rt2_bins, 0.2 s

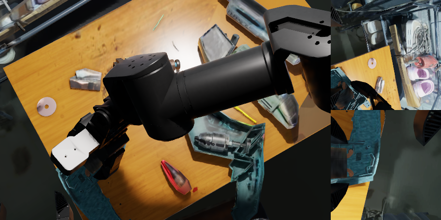R 292 124 47, -19 46 -86, 92 39 0, 64. L 262 229 140, 80 -13 -58, -16 -99 0, 94. Camera 177 -2 1037, 16 -6 -99, -36 -93 0

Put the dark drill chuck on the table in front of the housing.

0 129 124 139 128 128 128 82 128 128 128 128 128 128 0
